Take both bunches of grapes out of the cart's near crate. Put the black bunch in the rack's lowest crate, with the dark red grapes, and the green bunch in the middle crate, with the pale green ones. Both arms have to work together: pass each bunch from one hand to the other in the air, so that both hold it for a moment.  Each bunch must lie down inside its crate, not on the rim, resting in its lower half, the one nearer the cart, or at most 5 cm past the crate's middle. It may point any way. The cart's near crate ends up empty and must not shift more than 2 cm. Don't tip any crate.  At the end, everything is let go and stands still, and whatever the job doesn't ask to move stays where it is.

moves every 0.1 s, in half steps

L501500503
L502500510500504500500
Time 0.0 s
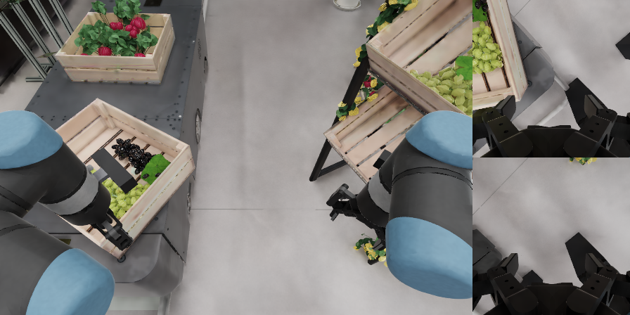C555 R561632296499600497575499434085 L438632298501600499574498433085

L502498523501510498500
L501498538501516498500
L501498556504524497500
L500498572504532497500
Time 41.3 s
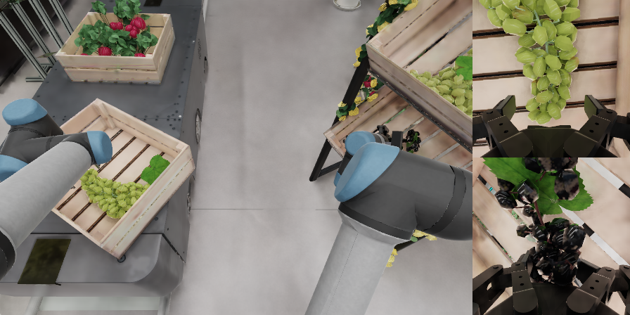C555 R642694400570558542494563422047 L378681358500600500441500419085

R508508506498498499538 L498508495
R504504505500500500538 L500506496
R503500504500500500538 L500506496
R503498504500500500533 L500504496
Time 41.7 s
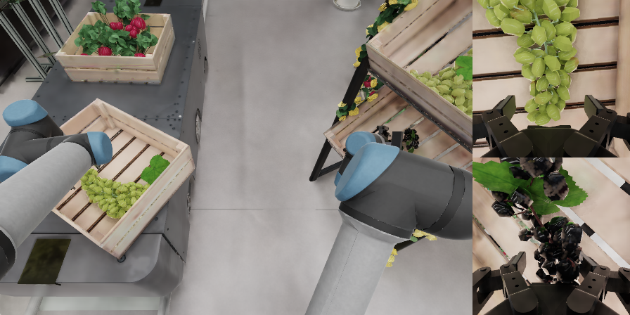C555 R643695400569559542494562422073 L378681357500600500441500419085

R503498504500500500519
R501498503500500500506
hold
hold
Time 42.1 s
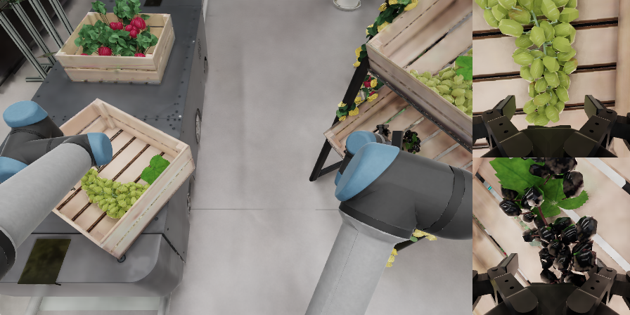C555 R643694401569558542494562422085 L378682357500600499441500419085

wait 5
R495496497
R491494495
R488490492
R486488493
R486484493
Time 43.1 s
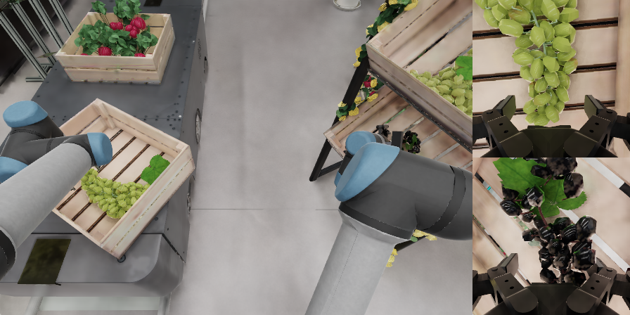C555 R642694400569559541494562422085 L378682357500600499441500419085

R485484495
R485484495
R485484495
R485484495
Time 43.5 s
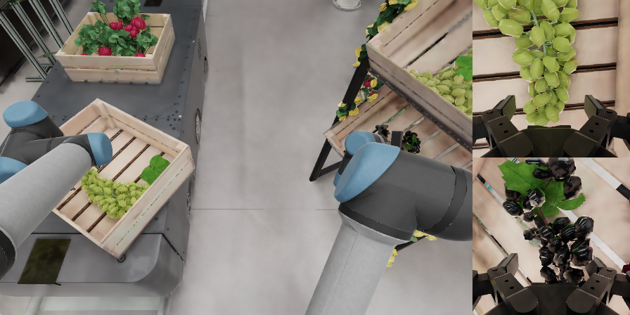C555 R641693399570559541494562422085 L378682357500600499441500419085

R487486495
R487486495
R488486496
R488486496
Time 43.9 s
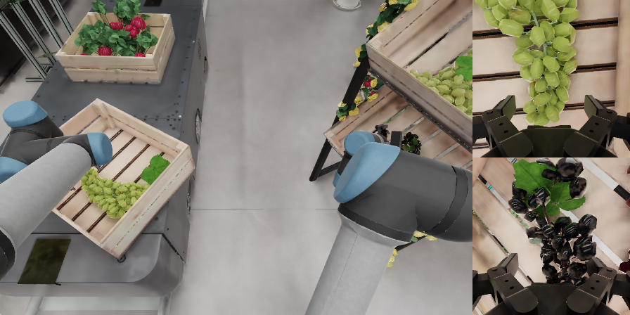C555 R640693399569559541494562422085 L378682357500600500441500419085

R488486496
R487488498
R489488499
R489488499
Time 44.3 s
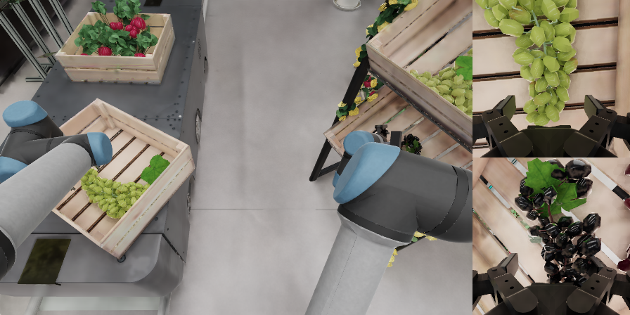C555 R640692398570559541494562422085 L378682357500600500441500419085

R490488497
R488488496
R488488496
R490488497
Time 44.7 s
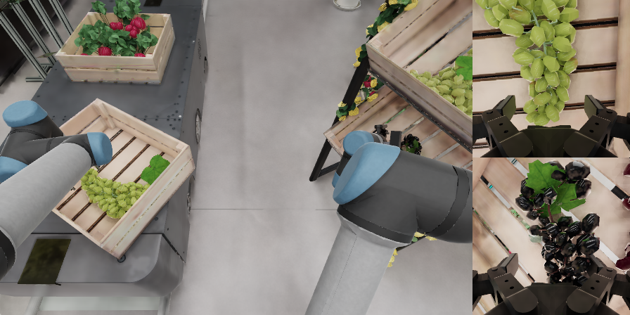C555 R639691398569559541494562422085 L378682357500600500441500419085

R491488500
R493490501
R493492501
R494492499
R494492499
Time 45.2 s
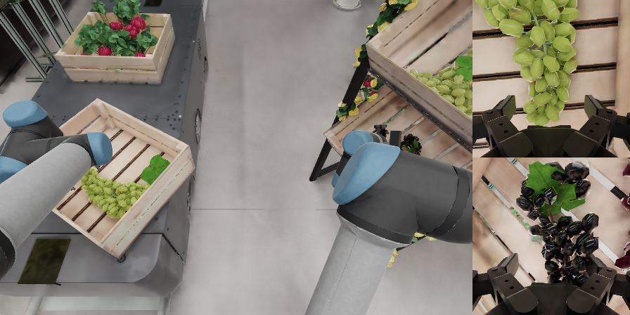C555 R638691397569559541494562422085 L378682357500600500441500419085

R496492500
R497494501
R497496501
hold
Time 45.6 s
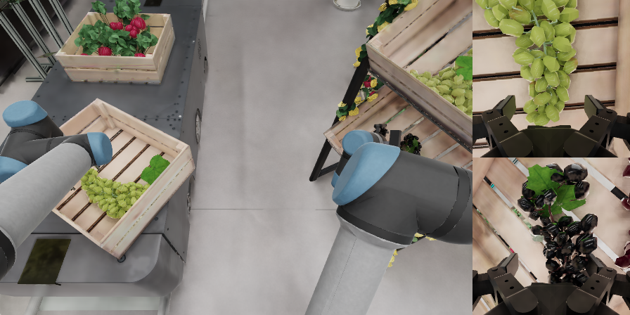C555 R638690397569559542494562422085 L378682357500600500441500419085

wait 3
R496496495 L500512500
R490492493 L500524500
R484486487 L500536500
R480482486 L500546500
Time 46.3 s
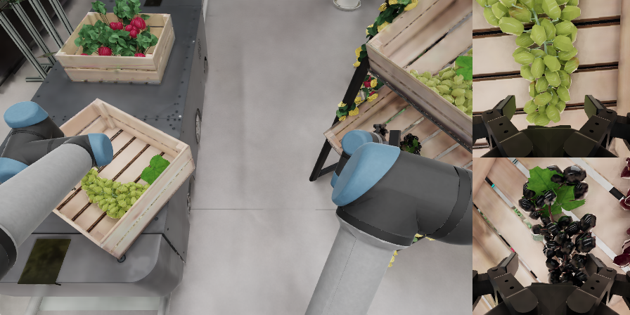C555 R637689397569559542494562422085 L378683357500600500441500419085

R479480485 L501552498
R477480484 L501556498
R477480484 L500558496
R477480484 L500560496
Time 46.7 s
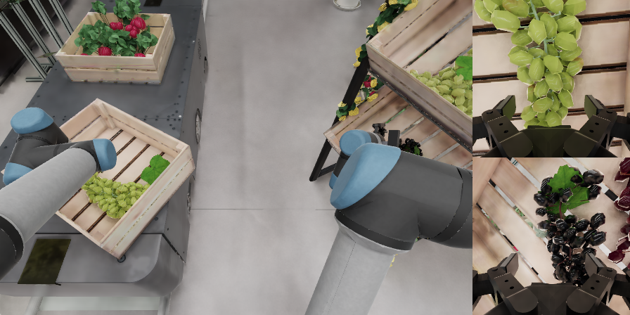C555 R634687395570558542494563422085 L378688358500600500441500419085

R482484486 L500556496
R487490491 L500554496
R492494494 L500544496
R497498496 L501536494
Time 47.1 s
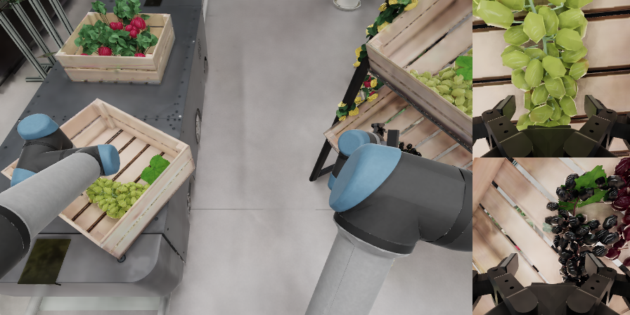C555 R632685394570558542494563422085 L378694358500600500441500419085

L501528494500500500460
L501520494500500500460
L501516494500500500460
L500512496
